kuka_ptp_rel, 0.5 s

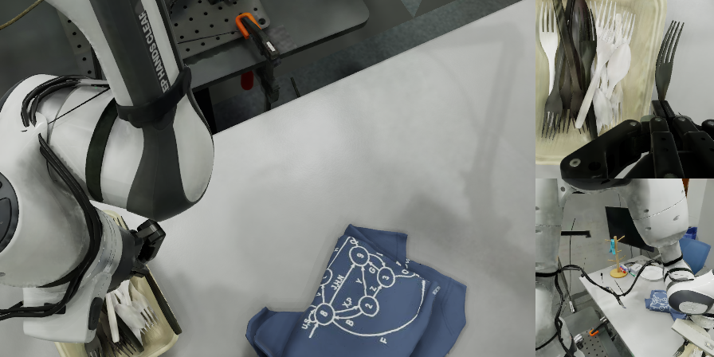R joints -18 22 -5 -137 19 153 -54, 439 -181 102, -2 13 -99, -26 96 13, 4. Camera 628 -82 808, -31 14 -94, 41 91 0

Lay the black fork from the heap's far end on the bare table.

PTP_REL {A1 3.76, A2 0.40, A3 1.44, A4 -0.82, A5 -0.27, A6 -5.53, A7 1.77}
GRIP(0.0)
